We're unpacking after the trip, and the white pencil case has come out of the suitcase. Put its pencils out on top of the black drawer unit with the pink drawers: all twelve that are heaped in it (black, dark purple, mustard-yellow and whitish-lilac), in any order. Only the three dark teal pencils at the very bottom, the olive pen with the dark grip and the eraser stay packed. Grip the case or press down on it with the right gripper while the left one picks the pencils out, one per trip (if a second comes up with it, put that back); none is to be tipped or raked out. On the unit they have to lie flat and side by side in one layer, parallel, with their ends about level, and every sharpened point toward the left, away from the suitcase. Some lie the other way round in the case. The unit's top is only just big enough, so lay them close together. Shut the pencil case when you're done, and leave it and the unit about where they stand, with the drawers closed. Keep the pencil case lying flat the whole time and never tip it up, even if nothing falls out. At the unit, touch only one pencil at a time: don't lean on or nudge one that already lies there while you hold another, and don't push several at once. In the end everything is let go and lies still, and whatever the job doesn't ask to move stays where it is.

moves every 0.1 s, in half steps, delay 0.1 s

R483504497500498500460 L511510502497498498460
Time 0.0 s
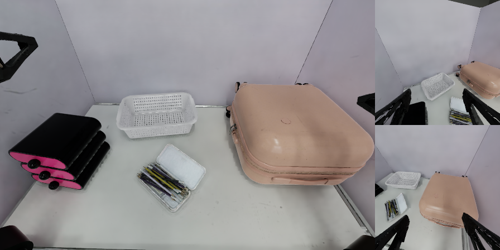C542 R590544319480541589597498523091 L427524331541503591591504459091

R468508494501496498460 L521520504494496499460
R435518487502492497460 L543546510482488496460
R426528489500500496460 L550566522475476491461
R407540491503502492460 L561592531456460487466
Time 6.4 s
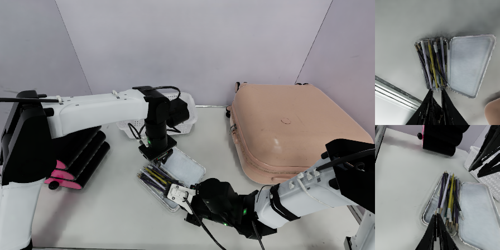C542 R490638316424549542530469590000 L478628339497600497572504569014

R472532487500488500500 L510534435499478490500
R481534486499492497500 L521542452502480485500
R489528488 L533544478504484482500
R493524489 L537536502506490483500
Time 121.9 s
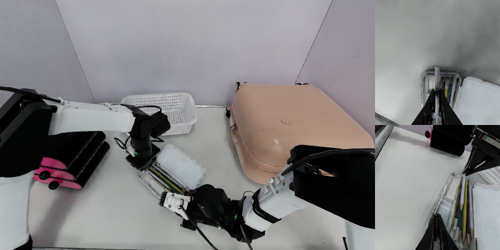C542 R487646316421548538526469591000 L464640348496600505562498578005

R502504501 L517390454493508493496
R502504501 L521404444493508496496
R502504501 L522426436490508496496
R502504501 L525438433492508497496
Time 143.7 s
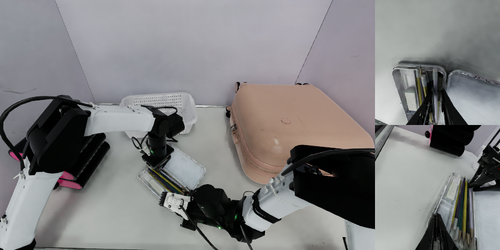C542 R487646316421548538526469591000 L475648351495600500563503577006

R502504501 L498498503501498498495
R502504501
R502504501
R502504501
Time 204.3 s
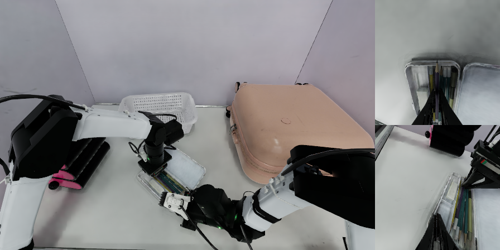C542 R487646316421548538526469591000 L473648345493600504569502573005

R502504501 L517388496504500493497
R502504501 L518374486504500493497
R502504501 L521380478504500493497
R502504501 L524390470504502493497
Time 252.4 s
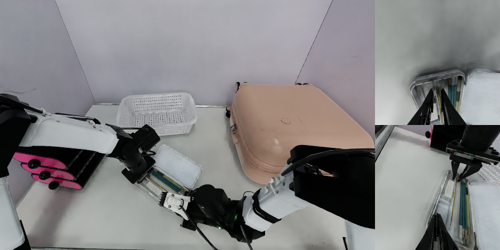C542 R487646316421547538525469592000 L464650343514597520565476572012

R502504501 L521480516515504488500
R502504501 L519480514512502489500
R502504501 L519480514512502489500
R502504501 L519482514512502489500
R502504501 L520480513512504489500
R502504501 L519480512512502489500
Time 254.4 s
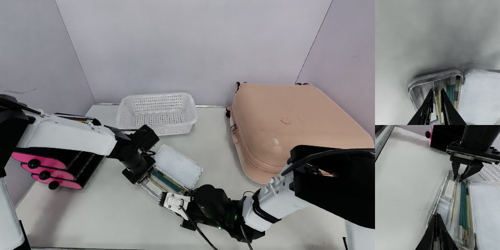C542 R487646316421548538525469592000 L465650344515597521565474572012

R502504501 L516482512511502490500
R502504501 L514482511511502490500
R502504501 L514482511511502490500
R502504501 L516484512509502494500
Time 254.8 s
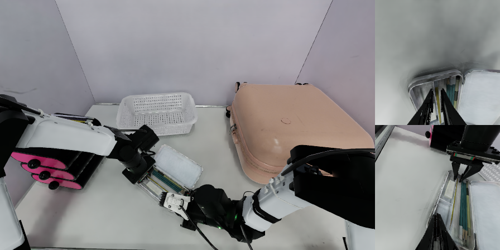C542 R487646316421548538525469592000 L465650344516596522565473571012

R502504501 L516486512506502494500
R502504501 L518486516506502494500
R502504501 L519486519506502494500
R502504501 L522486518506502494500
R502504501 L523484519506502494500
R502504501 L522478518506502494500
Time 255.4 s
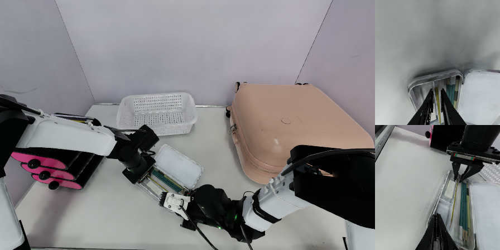C542 R487646316421547538525469592000 L465650344516596522565473571012

R502504501 L520472517506502494500
R502504501 L518468513506502494500
R502504501 L515464510505502496500
R502504501 L514464509505502496500
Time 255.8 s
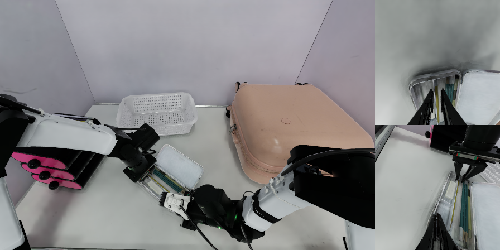C542 R487646316421547538525469592000 L466649345516596522565473571012

R502504501 L512462507506502494500
R502504501 L512466507506502494500
R502504501 L512466507506502494500
R502504501 L512468507506502494500
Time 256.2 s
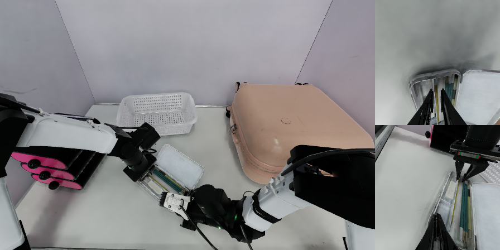C542 R487646316421548538525469592000 L466648345516596522565473571012

R502504501 L512468507506502494500
R502504501 L512466507506502494500
R502504501 L512468507506502494500
R502504501 L512466507506502494500
R502504501 L512466507506502494500
R502504501 L514466509506502494500
R502504501 L512468507506502494500
R502504501 L512468507506502494500
R502504501 L512468507506502494500
R502504501 L512468507506502494500
R502504501 L512468507506502494500
R502504501 L512468507506502494500
R502504501 L512468507506502494500
R502504501 L512470507506502494500
R502504501 L511476509506502494500
R502504501 L505490503
R502504501
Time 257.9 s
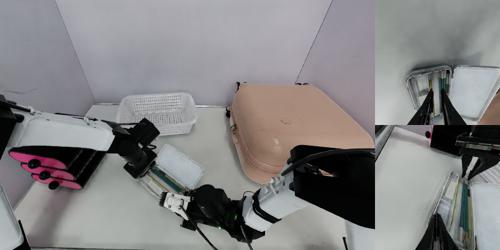C542 R487646316421548538525469592000 L467644347518595525564469570012

R502504501 L499504497
R502504501 L499504497
R502504501 L499504497
R502504501 L499504497
R502504501 L499504497
R502504501 L499504497
R502504501 L499504497
R502504501 L499504497
R502504501 L499504497
R502504501 L495508492
R502504501 L490512486
R502504501 L487518483
R502504501 L486520482
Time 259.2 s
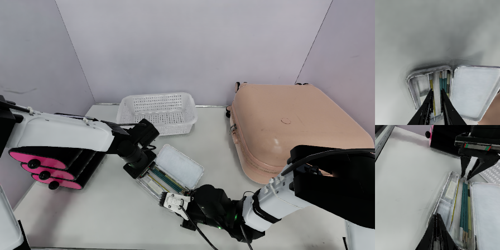C542 R487646316421548538525469592000 L466646345518595524565470570012

R502504501 L495512490
R502504501 L500506496
R502504501
R502504501
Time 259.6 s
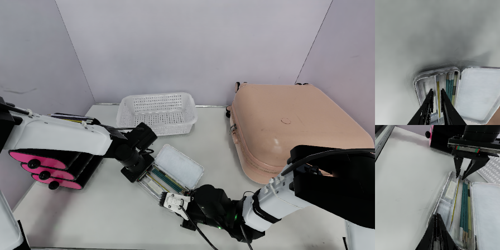C542 R487646316421548538525469592000 L465647344518595524565470570012

R502504501
R502504501
R502504501
R502504501
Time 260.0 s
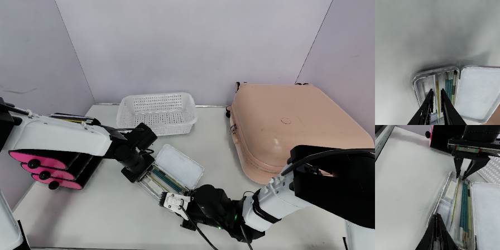C542 R487646316421548538525469592000 L465647344518595525565469570012

R502504501
R502504501
R502504501
R502504501
R502504501
R502504501
R502504501
R502504501
R502504501
R502504501
R502504501
R502504501 L497500498499500502489
R502504501 L496502495499500502489
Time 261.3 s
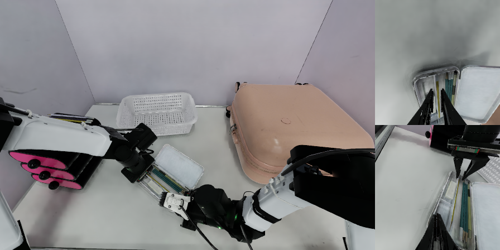C542 R487646316421548538525469592000 L465647344518595525565469570003

R502504501 L494502494500500500495
R502504501 L493502493
R502504501 L496502495500500500508
R502504501 L502498501500500500508
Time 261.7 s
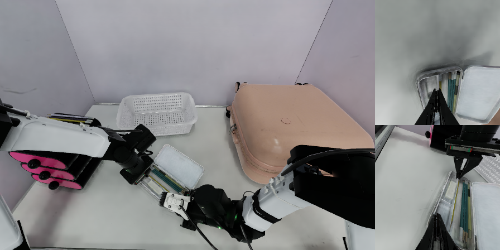C542 R487646316421548538525469592000 L464647343518595524565470570000

R502504501 L502498504500500500508
R502504501
R502504501
R502504501
R502504501
R502504501
R502504501
R502504501
R502504501
R502504501
R502504501
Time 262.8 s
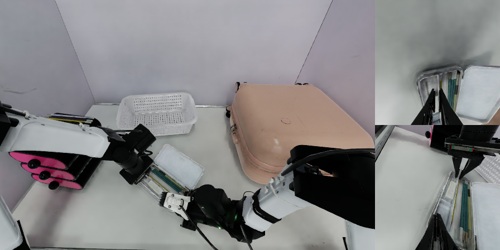C542 R487646316421548538525469592000 L465647343518595525565469570006

R502504501
R502504501
R502504501 L498504496
R502504501 L499504497
R502504501 L499504497
R502504501 L498504499
R502504501 L498504499
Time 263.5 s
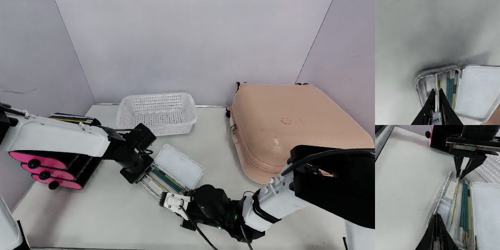C542 R487646316421548538525469592000 L465647343518595525565469570006

R502504501 L498504499
R502504501 L500508500
R502504501 L502510501
R502504501 L502512504
R502504501 L504512505
R502504501 L504512505
R502504501 L504508505
R502504501 L502506504
R502504501 L502506504
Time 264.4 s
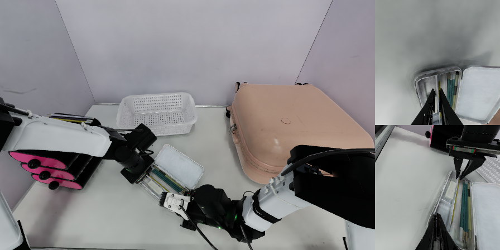C542 R487646316421548538525469592000 L465648343518595524565470570006

R502504501 L503506502
R502504501 L503506502
R502504501 L503508502
R502504501 L502508501
R502504501 L502508501
R502504501 L502508501
R502504501 L501508503
R502504501 L501508503
R502504501 L502506501
R502504501 L503506502
R502504501 L503504502
R502504501 L503504502
R502504501 L503504502
R502504501 L503504502
R502504501 L502504504
R502504501 L502504504
R502504501 L502504504
R502504501 L503502502
R502504501 L503502502
R502504501 L503502502
R502504501 L502504504
R502504501 L502508504
R502504501 L502510504
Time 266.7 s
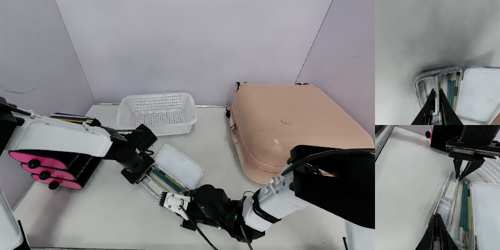C542 R487646316421548538525469592000 L465648344518595524565470570006

R502504501 L503512502
R502504501 L502512501
R502504501 L502512501
R502504501 L500510500
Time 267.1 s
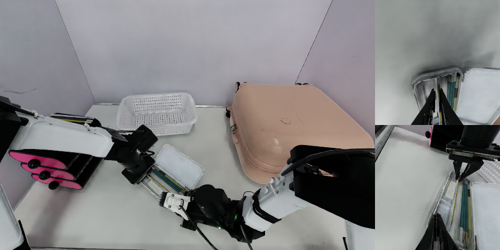C542 R487646316421548538525469592000 L466649344518595525565470570006

R502504501 L498510499
R502504501 L499510497
R502504501 L498510496
R502504501 L498510496
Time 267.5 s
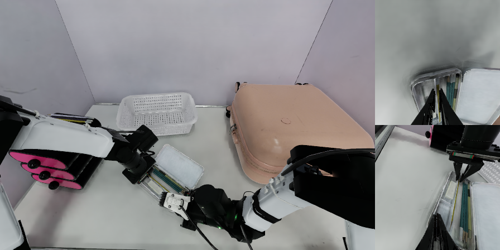C542 R487646316421548538525469592000 L466650344518595525565470570006

R502504501 L497508498
R502504501 L497508498
R502504501 L498508496
R502504501 L498508496
R502504501 L498508496
R502504501 L497508498
R502504501 L497508498
R502504501 L498508496
R502504501 L498508496
R502504501 L498508496
R502504501 L498508496
R502504501 L498508496
R502504501 L496506495
R502504501 L494506494
R502504501 L493506493
R502504501 L491504492
R502504501 L492506490
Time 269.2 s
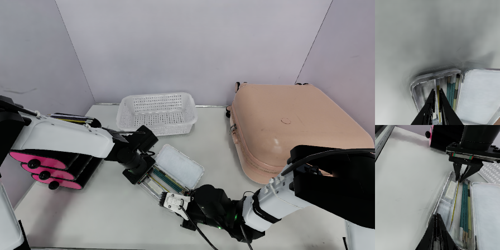C542 R487646316421548538525469592000 L466650344518595525565469570006

R502504501 L492506490
R502504501 L492506490
R502504501 L491506492
R502504501 L491506492
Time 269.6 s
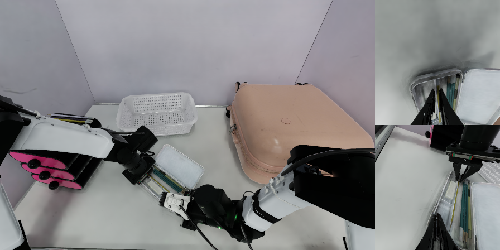C542 R487646316421548538525469592000 L466650344519595525565469570006

R502504501 L491506492
R502504501 L492506490
R502504501 L492506490
R502504501 L492506490
R502504501 L491506492
R502504501 L491506492
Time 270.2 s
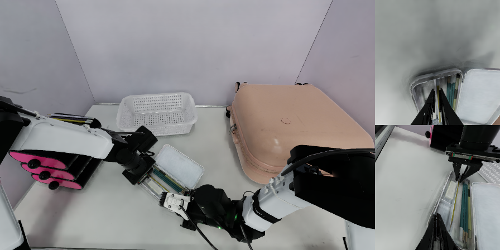C542 R487646316421548538525469592000 L466650344519595526564468569006

R502504501 L491506492
R502504501 L492506490
R502504501 L492506490
R502504501 L492506490
R502504501 L491506492
R502504501 L491506492
R502504501 L493502493
R502504501 L493498493500500500500
R502504501 L492498490
R502504501 L490498489
R502504501 L489500488
R502504501 L487500487496500502500
R502504501 L487500487
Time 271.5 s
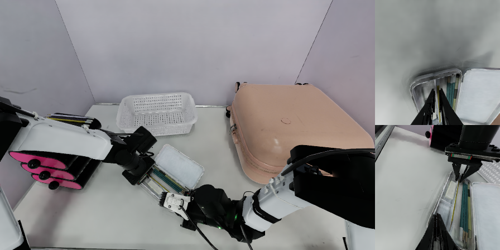C542 R487646316421548538525469592000 L466650344520594527564466569006

R502504501 L488500485495500504500
R502504501 L488500485495500504500
R502504501 L488500485495500504500
R502504501 L487500487495500504500
R502504501 L488500485495500504500
R502504501 L488500485495500504500
R502504501 L488502485495500504500
R502504501 L487500487495500504500
R502504501 L487500487495500504500
R502504501 L488500485495500504500
R502504501 L488500485495500504500
R502504501 L488500485495500504500
R502504501 L487500487495500504500
R502504501 L487500487495500504500
R502504501 L487498487
R502504501 L490496486
R502504501 L490494486496500502500
R502504501 L490492489
R502504501 L490490489
R502504501 L490488489497500501500
R502504501 L491488487
R502504501 L490488489
R502504501 L493490489
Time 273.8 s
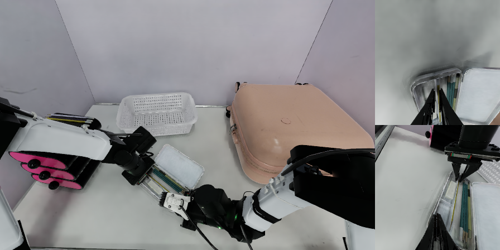C542 R487646316421548538525469592000 L466650344520594527564466569006

R502504501 L494490491
R502504501 L495490490
R502504501 L494490491
R502504501 L494490491
R502504501 L494490491
R502504501 L495490490
R502504501 L495490490
R502504501 L495490490
R502504501 L495490492
R502504501 L495490492
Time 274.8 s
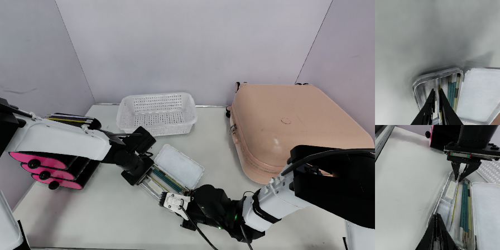C542 R487646316421548538525469592000 L465649344520594527564467569006

R502504501 L495490492
R502504501 L497490493
R502504501 L497490493
R502504501 L497492493
R502504501 L498494496
R502504501 L498494496
R502504501 L498494496
R502504501 L499494494
R502504501 L499494494
R502504501 L499494494
R502504501 L498494496
R502504501 L498494496
R502504501 L498496496
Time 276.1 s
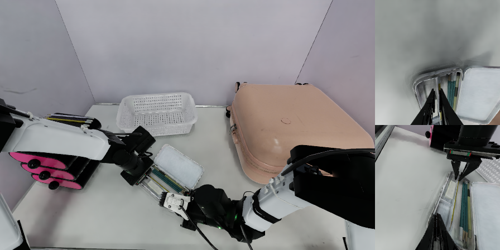C542 R487646316421548538525469592000 L465649343520594526564467569006

R502504501 L499496497
R502504501
R502504501
R502504501
R502504501
R502504501
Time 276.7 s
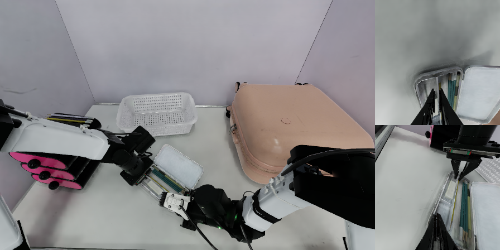C542 R487646316421548538525469592000 L465649343520595525565468569006

R502504501 L502496501
R502504501 L502496504
R502504501 L502496504
R502504501 L502498504
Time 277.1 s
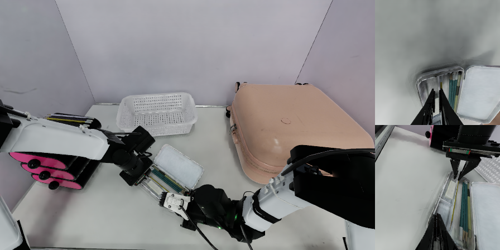C542 R487646316421548538525469592000 L464649342520595525565468569006

R502504501 L503498502
R502504501 L503498502
R502504501 L502498504
R502504501 L502500504
R502504501 L501502503
R502504501 L502504501
R502504501 L502506501502500501500
R502504501 L502506504
R502504501 L503506507502500501500
R502504501 L501508506
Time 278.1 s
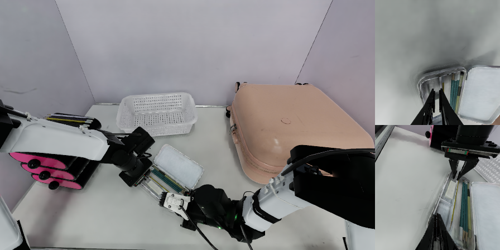C542 R487646316421548538525469592000 L464649341519595524565470570006

R502504501 L501510506
R502504501 L501510506
R502504501 L501510506
R502504501 L501510506
R502504501 L501510506
R502504501 L501510506
R502504501 L501510506
R502504501 L501510506
R502504501 L501508506
R502504501 L503508507
R502504501 L503508507
R502504501 L501508506
R502504501 L501508506
R502504501 L502508504
R502504501 L502508504
R502504501 L501508506
R502504501 L501500506
R502504501 L501492506
R502504501 L504484505
R502504501 L503478507
R502504501 L505476508
R502504501 L507472511
R502504501 L511472516
R502504501 L513476517
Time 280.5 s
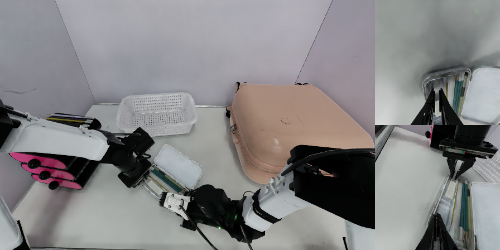C542 R487646316421548538525469592000 L463649341517596522565472570006

R502504501 L513480517
R502504501 L513482517
R502504501 L514484518
R502504501 L514486518
R502504501 L514488518
R502504501 L516488520
R502504501 L516488520
R502504501 L516488520
R502504501 L516488520
R502504501 L515488521
R502504501 L513490517
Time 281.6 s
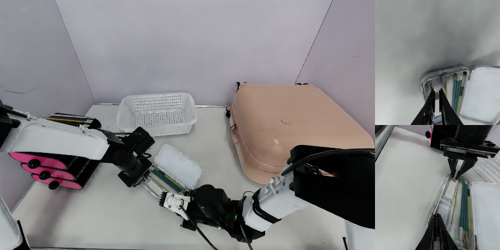C542 R487646316421548538525469592000 L464648342518596523565471570006

R502504501 L509496513
R502504501 L503502507
R502504501 L503502507
R502504501 L502502508
R502504501 L503502507
R502504501 L503502507
R502504501 L503502507
R502504501 L503502507
R502504501 L502502508
R502504501 L503502507
R502504501 L501502506
R502504501 L501502506
R502504501 L501502506
R502504501 L501502506
R502504501 L502502504
R502504501 L501502506
R502504501 L503504507
R502504501 L503504507
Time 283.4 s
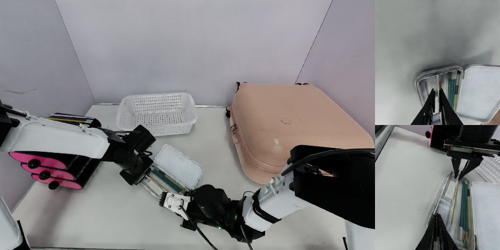C542 R487646316421548538525469592000 L465648343519595524565469570006

R502504501 L503506507
R502504501 L503506507
R502504501 L503504507
R502504501 L503504507
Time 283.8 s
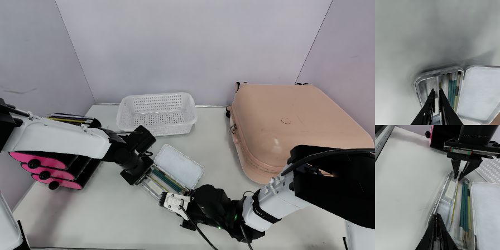C542 R487646316421548538525469592000 L465649343519595524565469570006

R502504501 L501502506
R502504501 L501502506
R502504501 L502502504
R502504501 L502502504
R502504501 L501502506
R502504501 L501502506
R502504501 L501502506
R502504501 L501502506
R502504501 L501502506
R502504501 L501502506
R502504501 L502502504
R502504501 L502502504
R502504501 L502502504
R502504501
R502504501
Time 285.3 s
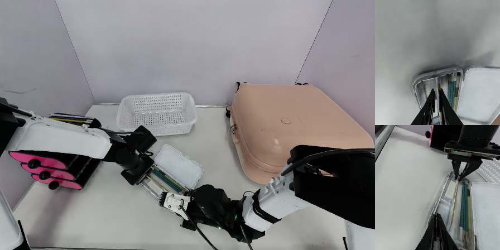C542 R487646316421548538525469592000 L465649343519595525565469570006

R502504501
R502504501 L500502500499500502500
R502504501 L498504499
R502504501 L497508498496500502500
R502504501 L495510497
R502504501 L496508495
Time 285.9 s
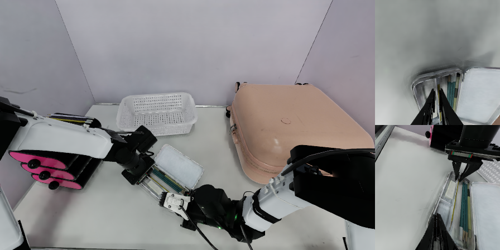C542 R487646316421548538525469592000 L465650344518595525565469570006

R502504501 L497506493
R502504501 L497506493
R502504501 L497506493
R502504501 L496506495
R502504501 L496506495
R502504501 L496506495
R502504501 L497506493
R502504501 L497504493
R502504501 L497504493
R502504501 L497504493
R502504501 L496504495
R502504501 L496504495
R502504501 L496504495
R502504501 L497506493
R502504501 L492506490495500504500
R502504501 L490508486494500506500
R502504501 L486508484493500507500
R502504501 L482510479490500508500
R502504501 L481510481490500508500
R502504501 L481510481491500506500
R502504501 L490504489495500504500
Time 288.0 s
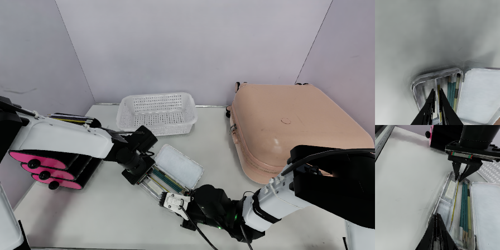C542 R487646316421548538525469592000 L465650344518595524565470570006

R502504501 L499500497500500500500
R502504501 L499500497
R502504501 L498500496
R502504501 L498500496
R502504501 L498500496
R502504501 L498500496
R502504501 L497500498
R502504501 L497500498
R502504501 L497500498
R502504501 L498500496
R502504501 L498500496
R502504501 L498502496
R502504501 L497502498
R502504501 L497500498
R502504501 L498496499501500498500
R502504501 L500490500
R502504501 L498490499
R502504501 L498490496
R502504501 L497492493
R502504501 L495494492
R502504501 L495494492
R502504501 L494494494
R502504501 L496496495
R502504501 L498496496
R502504501 L498496496
R502504501 L498496496
R502504501 L498496496
R502504501 L498496496
R502504501 L498496496
R502504501 L498496496
R502504501 L498496496
R502504501 L498496496
R502504501 L499496497
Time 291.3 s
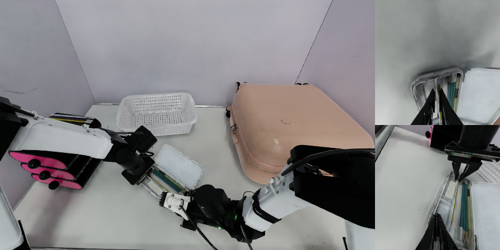C542 R487646316421548538525469592000 L465650344519595525565469570006

R502504501
R502504501
R502504501
R502504501
R502504501 L496500495496500502500
R502504501 L492500490495500504500
R502504501 L490502489494500506500
R502504501 L488504485494500506500
R502504501 L487504487494500506500
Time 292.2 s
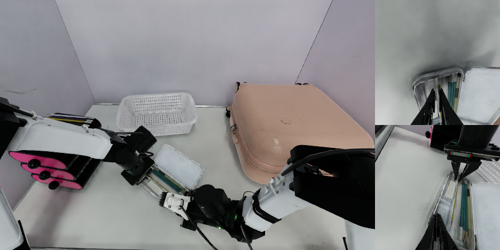C542 R487646316421548538525469592000 L465649343518595525565469570006

R502504501 L489504488494500506500
R502504501 L494502494496500502500
R502504501 L502500501500500500500
R502504501
R502504501
R502504501
R502504501
R502504501
R502504501
R502504501
R502504501
R502504501
R502504501
R502504501
R502504501
R502504501
R502504501 L502502501
R502504501 L502506501
R502504501 L502508501
R502504501 L502510504
R502504501 L502510504
R502504501 L502512504
R502504501 L503512502500500500506
R502504501 L503512502500500500506
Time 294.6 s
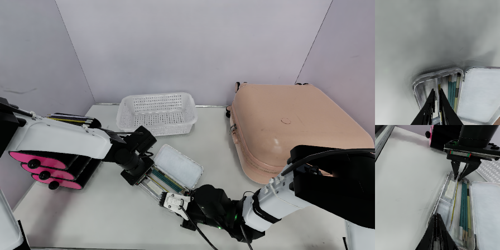C542 R487646316421548538525469592000 L465649343518595525565470570008

R502504501 L503512502500500500505
R502504501 L502512504
R502504501 L504512505
R502504501 L505510508
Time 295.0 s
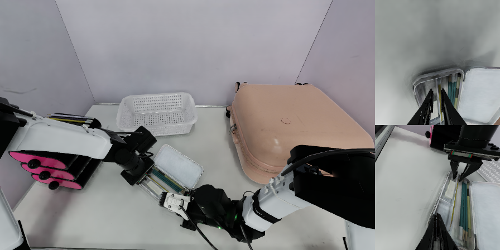C542 R487646315421548538525469592000 L465650343518595524565470570012

R502504501 L507508507
R502504501 L508508510
R502504501 L510508511
R502504501 L510508511
R502504501 L509508508
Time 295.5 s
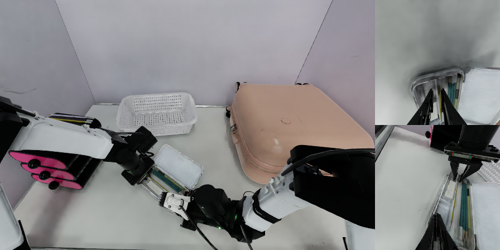C542 R487646315421548538525469592000 L465650344518595524565470570012

R502504501 L507506507
R502504501 L506506506
R502504501 L506506506
R502504501 L506506506
R502504501 L506506506
R502504501 L506506506
R502504501 L506506506
R502504501 L504506505
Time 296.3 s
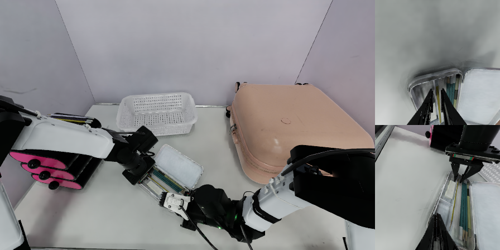C542 R487646315421548538525469592000 L466650344518595525565470570012

R502504501 L502506501
R502504501 L502506501
R502504501 L502506501
R502504501 L501506503
R502504501 L501506503
R502504501 L502506501
R502504501 L502506501
R502504501 L502506501
R502504501 L502506501
R502504501 L502506501
R502504501 L499498502
R502504501 L497488501
R502504501 L497474498496500502500
R502504501 L496462495494498506500
R502504501 L493452493484496514500
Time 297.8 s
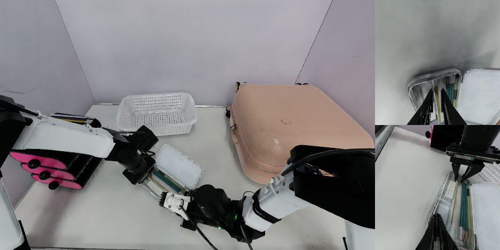C542 R487646316421548538525469592000 L466649344517596524565471570012

R502504501 L489450488476492520500
R502504501 L483460485467490526500
R502504501 L473482471460488534500
R502504501 L463504461459490536500
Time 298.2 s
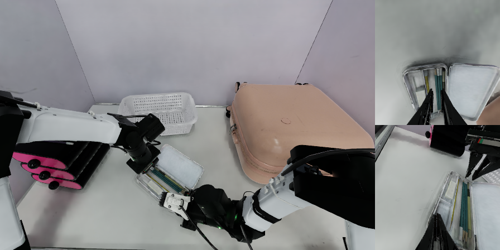C542 R487646316421548538525469592000 L469642348511598517565480573012

R502504501 L460512458461490532500
R502504501 L463514461471492524500
R502504501 L470510469480494516500
R502504501 L475508475487494509500
